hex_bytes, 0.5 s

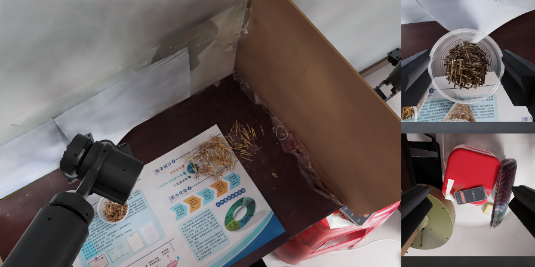R 392 843 388, -1 100 -1, 86 1 51, 78. L -211 908 261, -12 96 24, 91 1 42, 60. Camera 972, 0 94 34, 100 0 0

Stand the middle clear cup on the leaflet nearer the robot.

80080080080080080000068BA487458047FF7F939E
